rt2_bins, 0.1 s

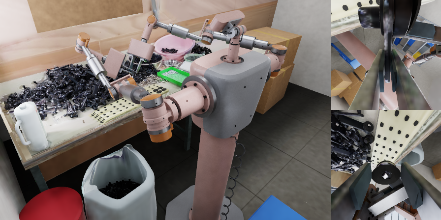R 556 111 195, -11 55 -83, -91 -39 -15, 38. L 512 145 200, -53 -71 -47, 21 -65 73, 6. Camera -487 752 740, 63 -53 -56, -64 -77 0

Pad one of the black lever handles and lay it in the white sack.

0 128 128 128 128 128 128 127 128 128 128 128 128 128 255
